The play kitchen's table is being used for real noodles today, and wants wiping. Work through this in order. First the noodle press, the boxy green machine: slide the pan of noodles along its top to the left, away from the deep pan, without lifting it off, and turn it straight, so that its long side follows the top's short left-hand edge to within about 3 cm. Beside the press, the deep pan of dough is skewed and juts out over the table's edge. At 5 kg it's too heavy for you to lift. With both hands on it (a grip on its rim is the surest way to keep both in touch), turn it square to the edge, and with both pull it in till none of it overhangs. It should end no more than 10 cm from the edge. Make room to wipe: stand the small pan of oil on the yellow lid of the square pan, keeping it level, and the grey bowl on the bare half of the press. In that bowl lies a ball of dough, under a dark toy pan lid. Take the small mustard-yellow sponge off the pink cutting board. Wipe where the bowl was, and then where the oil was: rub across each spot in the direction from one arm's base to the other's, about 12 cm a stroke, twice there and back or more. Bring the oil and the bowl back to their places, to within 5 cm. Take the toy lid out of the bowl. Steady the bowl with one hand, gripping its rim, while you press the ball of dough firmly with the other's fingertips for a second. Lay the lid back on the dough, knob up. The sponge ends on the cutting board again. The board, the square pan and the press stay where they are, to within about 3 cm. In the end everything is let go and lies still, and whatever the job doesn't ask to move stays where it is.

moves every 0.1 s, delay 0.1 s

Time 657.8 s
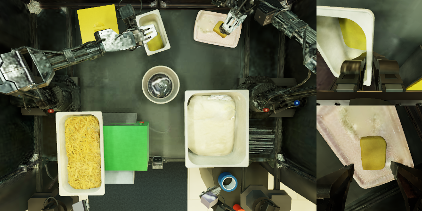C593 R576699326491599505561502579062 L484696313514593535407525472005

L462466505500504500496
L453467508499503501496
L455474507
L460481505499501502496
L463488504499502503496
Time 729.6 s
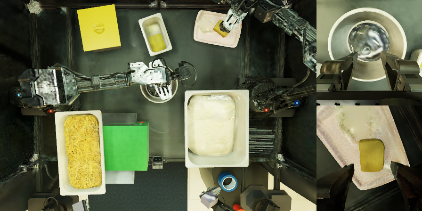C593 R576699328490599505561502579062 L499694262498600499471501596045

L503499498
L502500499
L503499499
L502499499
L502500499
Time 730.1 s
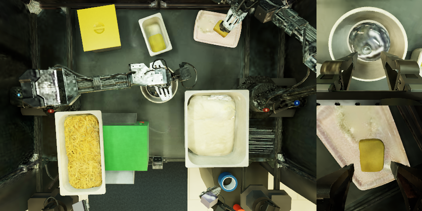C593 R576699328490599505561502579062 L499694262498600500471500596045

L501500498
hold
hold
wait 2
L500509500
L501518500
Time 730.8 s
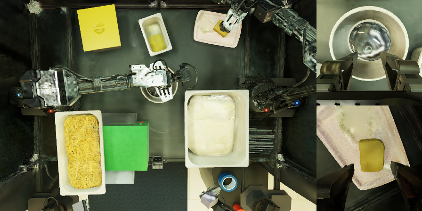C593 R576699328490599505561502579062 L500694262499600500471499596045

L499525500
L497528499
L496525500
L496522500
L496514500
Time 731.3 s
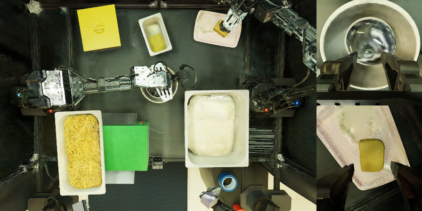C593 R576699328490599505561502579062 L501703261500600501471499596045

L496508500
L496504500500500501489
L496503500500500501489
L495504500500500502494
L496503499
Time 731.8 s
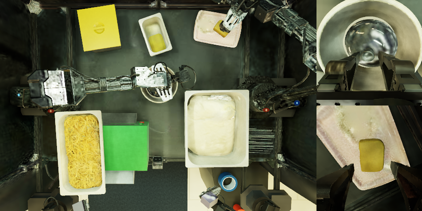C593 R576699328490599505561502579062 L501704262500600501471499596035

L496502499
L497502499
L498501500500500501465
L499500500500500500465
L500500500500500500478
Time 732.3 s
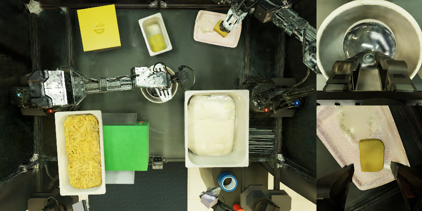C593 R576699328490599505561502579062 L500705261498600501471499596022

L500500500500500500479
L500500500500500500479
L500487500
L500474500
L502461500
L505450501
L506445501500500496490
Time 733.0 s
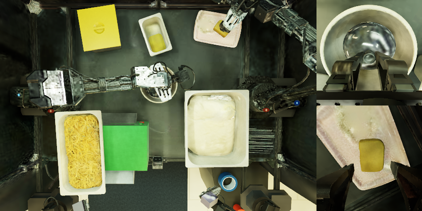C593 R576699328490599505561502579062 L498700261495600500471498596022

L505445501500500496490
L505459501500500496490
L505473501500500496490
L504483501500500496490
L504486501500500496490
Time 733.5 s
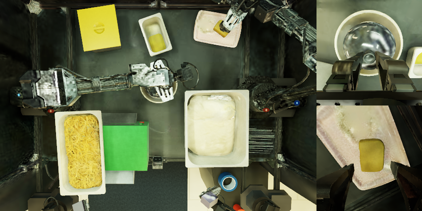C593 R576699328490599505561502579062 L499688261495600500471498596022

L504486501500500496490
L504487501500500496490
L504490500500500497490
L503493500
L502497500
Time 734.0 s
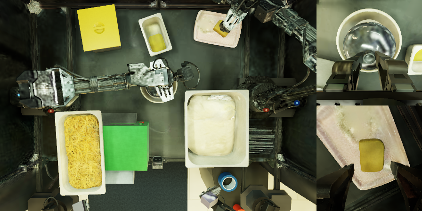C593 R576699328490599505561502579062 L500685261498600501471499596022

hold
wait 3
L495496502500507500490
L490492503500513500490
L484491505500519500490
L480495507500521501490
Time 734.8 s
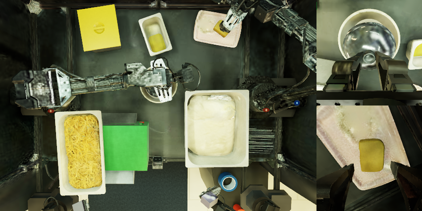C593 R576699328490599505561502579062 L498681261500600501486499599022

R491496493 L477499508500521502490
R481491486499499500500 L476501509500521502490
R472487480498498500500 L476501509500522501490
R469484479498497500500 L475503509500522501490
R469483480 L475504509500521502490
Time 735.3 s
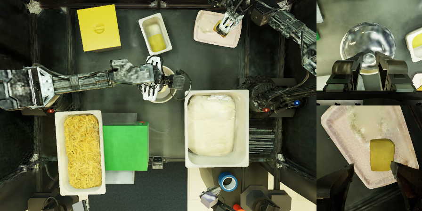C593 R571698323491600502561504579062 L490679264500600501518499598022

R469481481500498501500 L475505509500521502490
R469481482499498502500 L474506509500522502490
R469481482499497502500 L474506509500522502490
R469481481499498502476 L473507508500521502490
R468481480499498501476 L474507508500521502490
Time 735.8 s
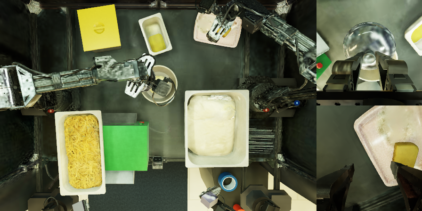C593 R558692313492600497559507580052 L479678267500600501554499584022

R468481480499498501487 L474508508500521502490
R468481480499497502500 L474509509500522503490
R468481480499498502500 L474510508500522503490
R468481481499498502500 L474509508500521503490
R469482480499498502500 L473511508499521503490
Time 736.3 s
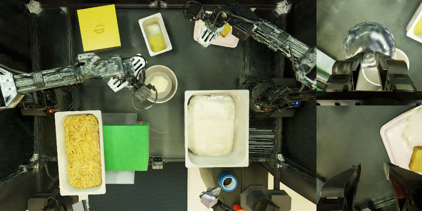C593 R546686305492600494557509581039 L470677270501600502580498559022

R469484479499498502500 L474512507499522503490
R469485479498498501500 L475515507499521503490
R468485478498497501500 L477517506499521503490
R469485478498497501500 L481523504499521503490
R469485479498498501500 L485529502499521504490
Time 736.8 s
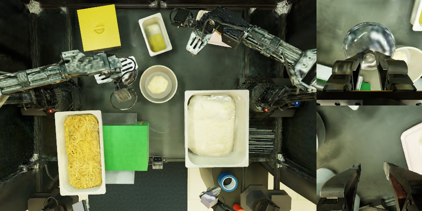C593 R534681297492599491555512582039 L461680274502600502596497527022

R468487478497498501500 L488532501499522504490
R468489477497497501500 L489533501499522504490
R468492477497497501500 L489534501499522504490
R467495476497497501500 L489536501499521505490
R469502478497498501500 L489539500499521505490
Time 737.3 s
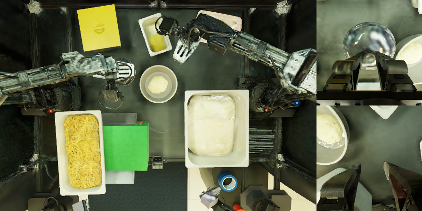C593 R523678289492599487554515583039 L459687274503600503600497495022

R470508478497497502500 L489541501499521505490
R475514482497497502500 L488541501498518505490
R481516486498498502500 L488540500498513506490
R485514490498499502500 L489536499498509506490
R490507493 L490529498498504506490
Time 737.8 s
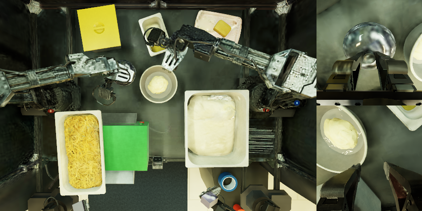C593 R513685282492598482551519584039 L458699275504600503594497466022

R493507495 L490526497498502506490
R494507495 L489526498498501506490
R494508495500498501500 L489525498498501505490
R496508494 L490524498498500505490
R497509493 L489524498498500506490
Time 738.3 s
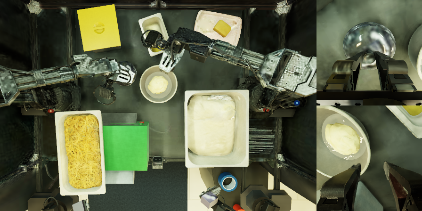C593 R511688281491598482551520583039 L458703275504600503593497463022

R498508494499498500500 L489523498498500506490
R498509494 L489523497498500505490
R499506494 L488522498498500505490
R498503495 L489519498498500506490
R499500495 L488516498498499506490
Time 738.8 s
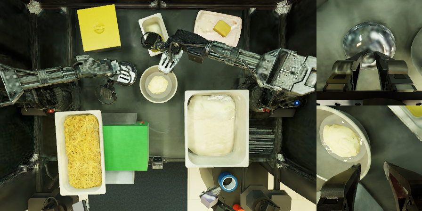C593 R511691281491598481551521584039 L458706275504600503593497463022

R499501494 L489515497498499506490
R499500495 L489514497498500505490
R499500495 L489514498498500505490
R500499496 L491511498498500504490
R500499498 L495507499499500503490
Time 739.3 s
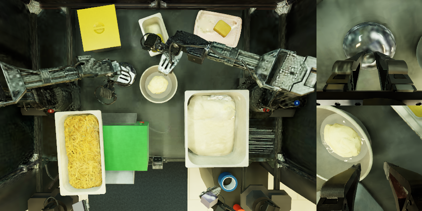C593 R511692280492598481550521584039 L456709275501600501593500463022

L497503500
L498501499
hold
hold
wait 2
R498508499 L500500500500500500523
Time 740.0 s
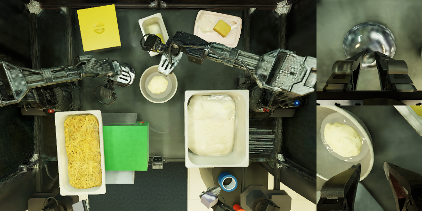C593 R511692279492598481550521584039 L456710274499600501593501463022

R498519497 L500499500500500500523
R498526495 L500499500500500500519
R498531494 L500498500
R499527496 L501483500
R500523497 L502468500
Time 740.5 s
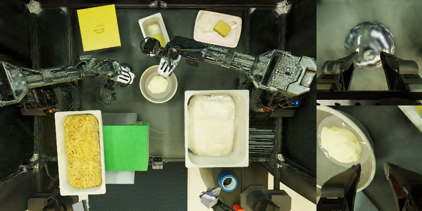C593 R509699278491598481549521584039 L455710274498600500593502463044

R500516498 L504469500
R501511499499500499481 L512468498502501497500
R502507499499500499481 L519465495504502496500
R502506499499500499490 L518470494504502496500
R502505500499501499479 L522477492505502496500
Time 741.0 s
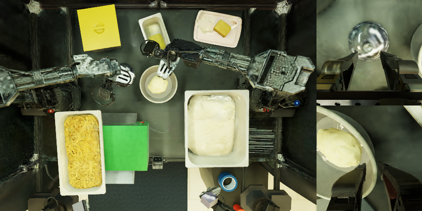C593 R509702277490598481549521584021 L457699274498600502593503462044

R502505500499501499480 L527481491506502495500
R502505501500501499492 L533484488507503495500
R502504501500501499494 L535488486507504495500
R501503501500500499494 L535491486507504495460
R501503501500500499494 L535492486507504496460
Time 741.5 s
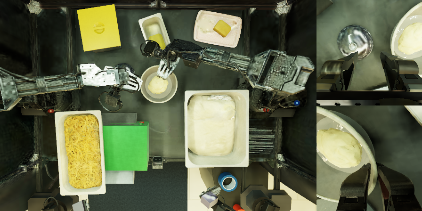C593 R509703277490598481549522584007 L469692269504599513591501459030

R501503501 L536493486507504495470
R501503501 L536495486507503495490
R502504500 L536495487507503495500
R502504500 L536496486507504495500
R502503500 L525496490504503496500
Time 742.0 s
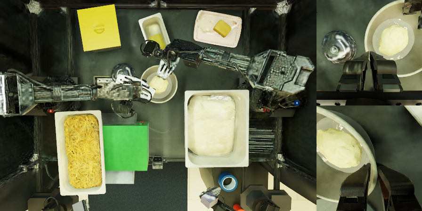C593 R509703277490598481549522584007 L482692263509597522589502455000

R501503501 L523496491504502496500
R502503500 L523496492504502496500
R502504500 L524497491504502496500
R501503501 L518496492503502497500
R502503500 L515496494503501497500
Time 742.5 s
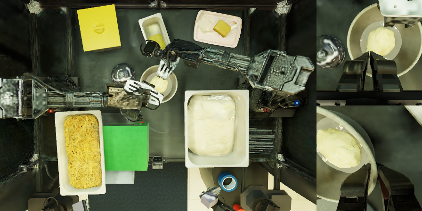C593 R509703277490598481549522584007 L490693260512595527588502453000

R502504500 L514497495502501497500
R501503501 L515498494502501497500
R501503501 L514497494502502496500
R501503501 L513497494502501496500
R502504500 L513497495502501496500
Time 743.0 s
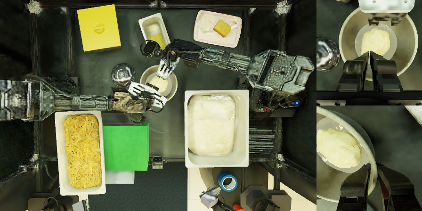C593 R509703277490598481549522584007 L493694259514594530588503452000

R501503501 L514497494502501497500
R502503500 L511496496501501497500
R502504500 L508494497
R501503501 L507494498
R502503500 L506494498
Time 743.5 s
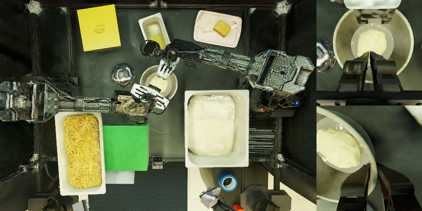C593 R509703277490598481549522584007 L495695258515594531587503451000

R501503501 L506494498
R501503501 L505495498
R501503501 L504496499
R502504500 L502497499
R501503501 L501498500
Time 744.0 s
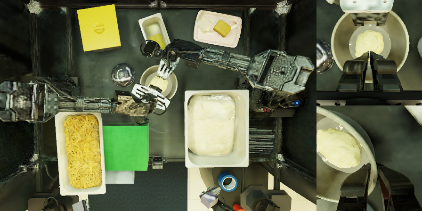C593 R509703277490598481549522584007 L496694257516594531587501451000

R501503501
R502504500
R501503501 L502509503
R501503501 L504520506
R501503501 L504530510
R502504500 L502534512
R502504500 L498536513
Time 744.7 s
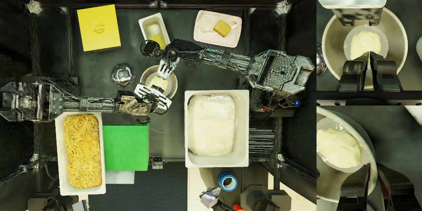C593 R509703277490598481549522584007 L499700258519593531586499450000

R501503501 L495533512
R501503501 L494525508
R501503501 L492521506
R502504500 L490523506
R501503501 L488525505500499504500
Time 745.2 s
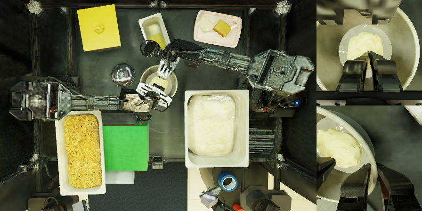C593 R509703277490598481549522584007 L500706259521593531586497450000

R501503501 L488522506500499504500
R502504500 L487523505500499504500
R501503501 L486526506500499505500
R501503501 L485528506500499505500
R502504500 L484531506500498506500
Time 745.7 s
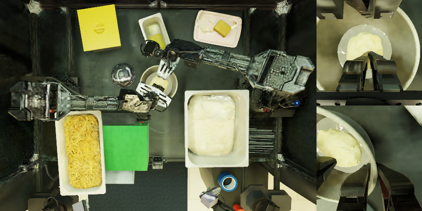C593 R509703277491598481549521584007 L501707259523592532586496449000

R502504500 L482533505499498506500
R501504500 L482533505499498507500
R501503500 L482533506499498507500
R501503500 L482533505499498508500
R501503500 L482533506499498508500
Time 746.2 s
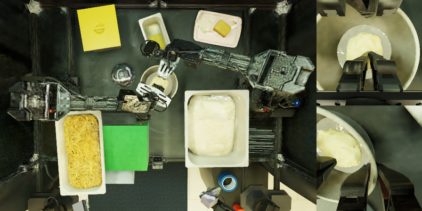C593 R509703277491598481549521585007 L501707259525591532586495449000

R501503500 L482533505499498508500
R501503500 L482533505499498508500
R501504500 L482533505499498508500
R501503500 L482533505499498508500
R501503500 L482533505499498508500
R501503500 L481533506499498508500
R501503500 L481533506499498508500
R501503500 L481533506499498508500
R501503500 L482532506499498508500
R501504500 L481533506499498508500
R501503500 L481533506499498508500
R501504500 L481533506499498508500
R501503500 L481533506499498508500
R501503500 L481533506499498508500
R501503500 L482532505499498508500
R501503500 L500500500500500500500
R501503500 L500500500
R501503500 L497503501
R501503500 L496504501
R501503500 L496504501
R501503500 L495489500
R501503500 L494474499
R501503500 L494474499
R501503500 L490469501498499500500
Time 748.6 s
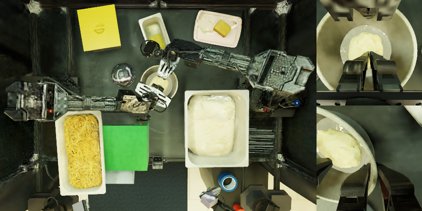C593 R509703277491598481549521585007 L500702259523592532586496449000

R500503499 L483466502497499501500
R501504500 L485471503497499501500
R501502500500501500532 L478482508496498503500
R500500500500500500532 L471490513495497505500
R500498501500500500524 L466494517494496505500
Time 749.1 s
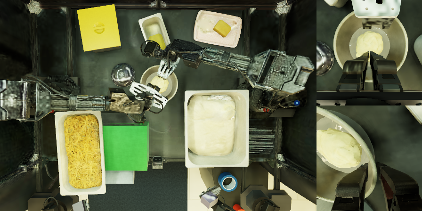C593 R510703277491598481549521585033 L493692259521594528587495450000

R499495500500500501505 L465496517493496505500
R500481504 L464499516493496505540
R502467507 L464500516493496506540
R507455512 L464502515493496506536
R510449518502501503500 L465503515493496506516
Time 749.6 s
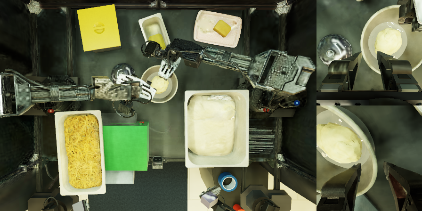C593 R512699277494598479549522585038 L480690266513597520589497455041

R507460516502501503500 L474504510495497504500
R511469516502500503500 L474505510494497504500
R516474516502500503500 L469507510493498505500
R521475518502501503500 L466509514493497506500
R525479518502501502500 L465512514493496506500
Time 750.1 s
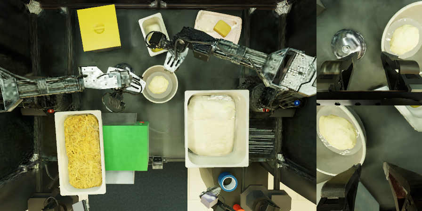C593 R518688283493598479549522585038 L469691270507599512591498458046

R518484513 L475511508495497505500
R516485511 L478511506495497505500
R516487510 L479512505495498505500
R516487510 L478513507495498504500
R512488509 L481511505496498504500
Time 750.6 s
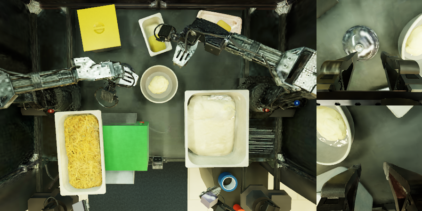C593 R525685287492598480549521585038 L461695274502600505592500462046

R507491506 L486510503496498503500
R503493503 L489511502497499503500
R502493503 L489513502497499502500
R502492503 L489513502498499503500
R501492503 L489514501498499503500
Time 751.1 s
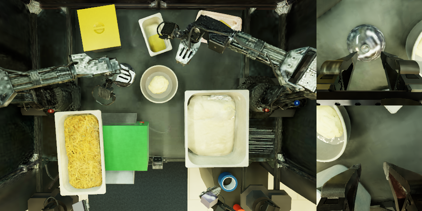C593 R527684287492598480549521584038 L458697275501600503593500463046

R501495503 L489514501498500503500
R501497502 L489514501497499503500
L491511501498499503500
L492510500498499504500
L492509499498500504500
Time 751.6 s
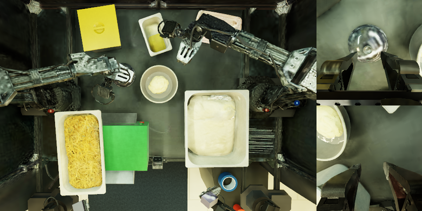C593 R527682288491598481549521585038 L457699275501600502593500463046

L493508499498500503500
L493507499498500503500
L493507500498500503500
L494506500
L496504499
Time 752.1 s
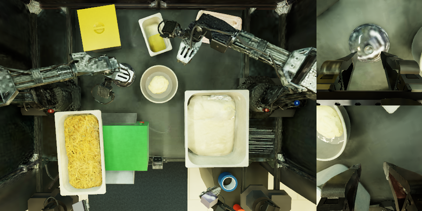C593 R527682288491598481549521585038 L456700276499600501593501463046

L498502499
L499502499
hold
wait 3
L502508500501500499500
L504516500501499498500
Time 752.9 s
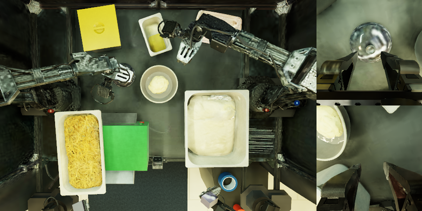C593 R527682288491598481549521585038 L455702275498600500593502463046

L503522500
L502522499
L501519499
L501516499
L500510499
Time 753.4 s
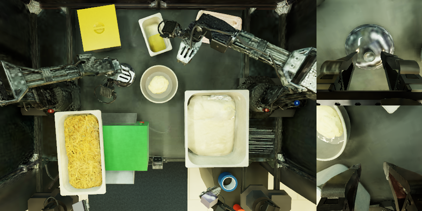C593 R527682288491598481549521585038 L456711275499600501593501463046

L500504499
L501501499501500500489
L500501498501500500489
L500500498501500500494
hold
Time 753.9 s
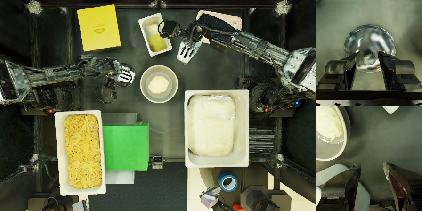C593 R527682288491598481549521585038 L456712276500600501593501464036

hold
hold
L500500498500500500465
L500499499500500500465
L499500500499500500478
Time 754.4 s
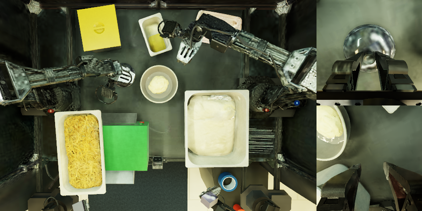C593 R527682288491598481549521585038 L456712275500600502593501464022

L500500500499500500479
L500500501500500500479
L500489501
L500479501
L501469502
